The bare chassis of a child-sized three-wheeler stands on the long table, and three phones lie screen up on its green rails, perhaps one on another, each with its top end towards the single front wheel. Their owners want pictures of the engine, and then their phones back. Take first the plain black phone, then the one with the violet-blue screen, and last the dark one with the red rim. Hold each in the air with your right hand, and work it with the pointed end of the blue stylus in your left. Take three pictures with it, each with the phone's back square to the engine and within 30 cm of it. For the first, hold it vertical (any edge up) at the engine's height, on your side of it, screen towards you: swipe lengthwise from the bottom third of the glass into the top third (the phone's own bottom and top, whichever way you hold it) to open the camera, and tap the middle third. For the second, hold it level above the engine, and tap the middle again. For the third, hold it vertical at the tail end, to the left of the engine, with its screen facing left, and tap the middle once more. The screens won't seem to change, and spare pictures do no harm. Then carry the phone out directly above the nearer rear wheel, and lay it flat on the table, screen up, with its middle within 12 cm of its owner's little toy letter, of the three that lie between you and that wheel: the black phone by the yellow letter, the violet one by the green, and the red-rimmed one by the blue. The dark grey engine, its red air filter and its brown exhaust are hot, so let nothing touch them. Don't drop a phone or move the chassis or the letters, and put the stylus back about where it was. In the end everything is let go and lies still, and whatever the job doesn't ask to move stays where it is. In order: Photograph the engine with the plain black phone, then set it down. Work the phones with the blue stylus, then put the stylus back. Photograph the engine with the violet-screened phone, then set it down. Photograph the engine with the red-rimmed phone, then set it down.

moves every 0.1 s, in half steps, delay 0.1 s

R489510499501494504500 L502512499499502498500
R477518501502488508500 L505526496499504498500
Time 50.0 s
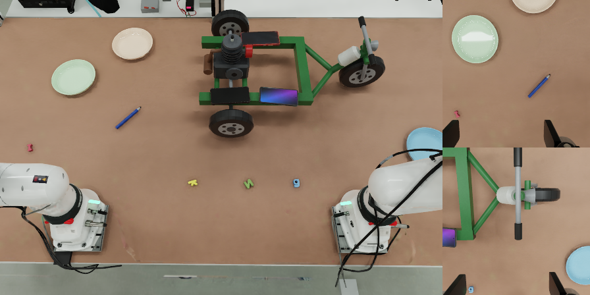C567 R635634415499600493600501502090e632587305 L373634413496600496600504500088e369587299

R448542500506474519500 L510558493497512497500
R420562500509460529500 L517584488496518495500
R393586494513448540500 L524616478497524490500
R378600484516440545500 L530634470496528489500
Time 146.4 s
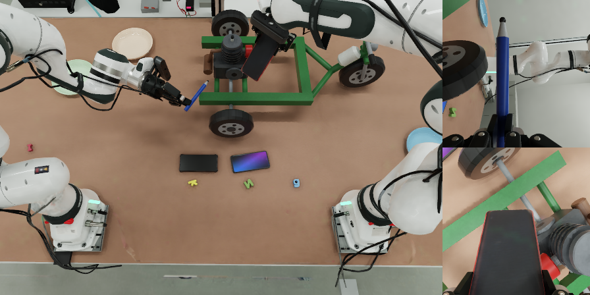C567 R538683416484599507416483552076e612591313 L476702372590500456496400493012e365608345

R363538438549466476490 L561522447461458483490
R372534446545468482490 L556526457464460486490
R378532452542472487490 L554530464467462487490
R394524462537476491490 L545530471470468492490
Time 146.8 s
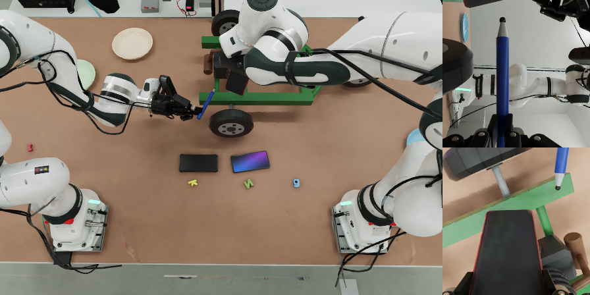C567 R517692403496595530406486530076e606592309 L487701364595480476483402514012e366613350

R406518468532478494490 L538530475475472495490
R426506479525484499490 L526526482483478499490
R442498489519488500490 L514522485488480502490
R460490500513494502490 L502520487493484504490
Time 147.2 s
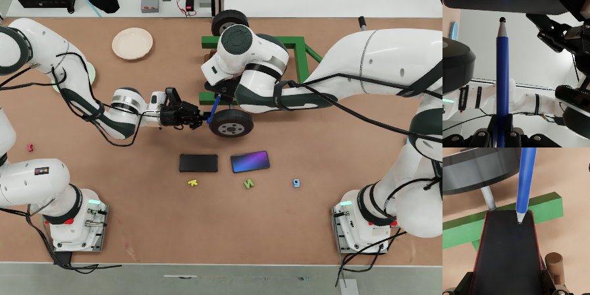C567 R507696397496591540403487519076e602593308 L494703362595473487477405523012e367618355

R471484507509496503490 L496518489495488506490
R476484510508498504490 L492516488498490507490
R478484509508498504490 L492516488500490508490
R478484509508498504490 L492516488500490508490
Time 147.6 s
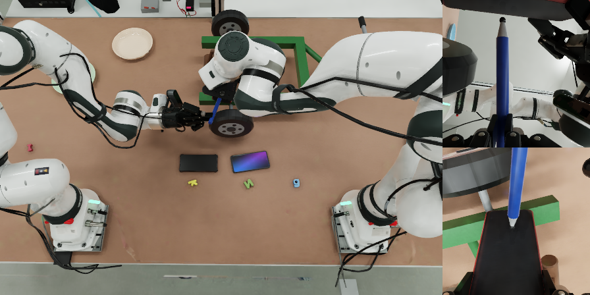C567 R506697397496591542402487518076e601594308 L494703362595473488476406524012e367620356

R478484509506500505490 L492516488500490508490
R481486506506500505490 L491514486500494506490
R485488505 L491508490500496506490
R489492505 L491502499
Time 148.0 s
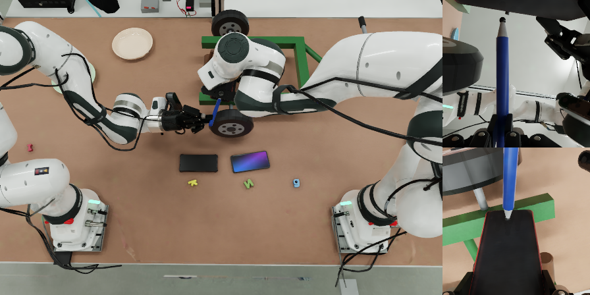C567 R504695397494590544403485517076e601594308 L494705360596474491477406523012e367620356

R495494506 L493498504
R498498507 L495496504
R502500506 L496496501
R501502504 L499496498
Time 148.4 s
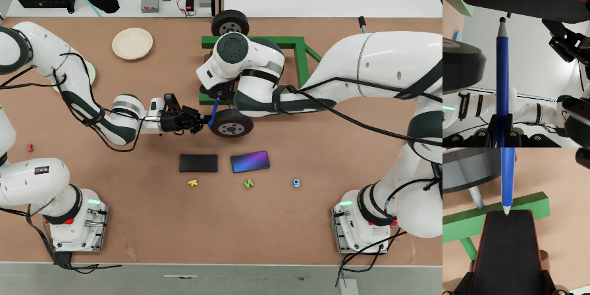C567 R503694397493589544403484517076e601594308 L493706361597475493478405524012e365619356

R501504502 L501496496
L501498497
hold
hold
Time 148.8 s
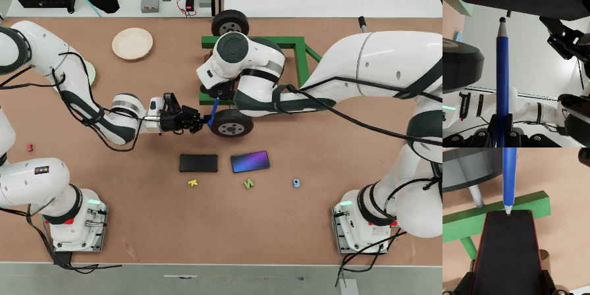C567 R503694398493589544403484517076e601594308 L493705360597476493478405522012e366618355

hold
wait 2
L502510514
L503518530500500500490
L505520542
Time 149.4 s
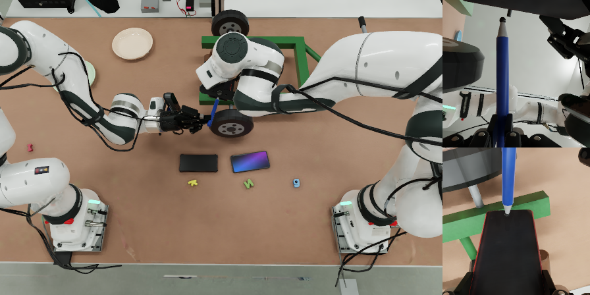C567 R503695398494589544403485517076e601594308 L493705361597476492479405523012e366618355

L510518551
L511516543
L512514532
L510510520
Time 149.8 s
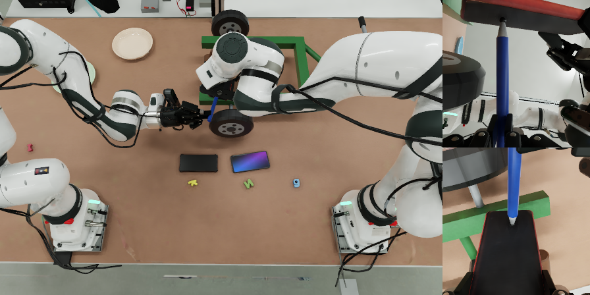C567 R503695398494589545403485517076e601594308 L493706366597477494479405522012e366618355

R499500496 L508506518
R498500494 L507494517
R498500494 L510480518
R498500494 L512460519
